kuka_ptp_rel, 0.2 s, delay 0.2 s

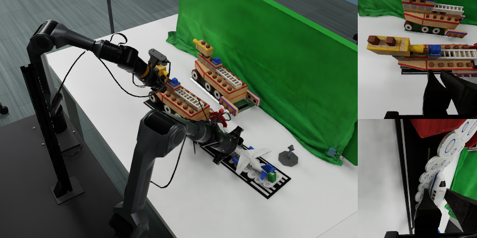R joints 15 114 -63 -42 6 -43, 467 -186 34, 64 9 -77, 76 11 64, 40. L joints -39 94 -68 35 48 -64, 361 130 148, 57 8 -82, 13 -99 0, 24. Camera -192 -832 994, 41 62 -67, 84 -55 0

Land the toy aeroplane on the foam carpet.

R: PTP_REL {A1 0.01, A2 -4.23, A3 2.49, A4 5.63, A5 1.36, A6 -5.89}
R: GRIP(38.8)
L: GRIP(24.4)
